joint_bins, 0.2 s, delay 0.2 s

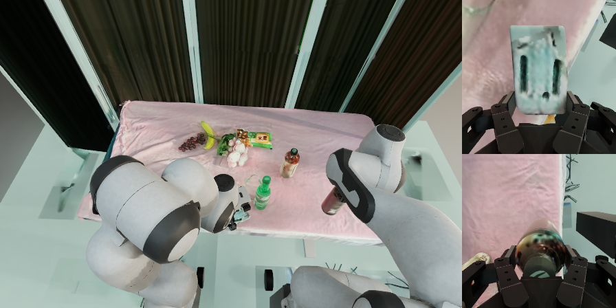R joints -6 -33 -7 -155 -5 122 36, 345 -333 265, 0 0 -100, -100 2 0, 58. L joints -13 -1 -22 -169 -15 171 -2, 282 67 55, 3 -6 -100, -89 -45 0, 62. Camera -115 42 1098, 57 3 -82, 9 -100 2

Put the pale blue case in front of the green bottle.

128 128 128 128 128 128 128 56 125 143 131 138 154 132 115 65
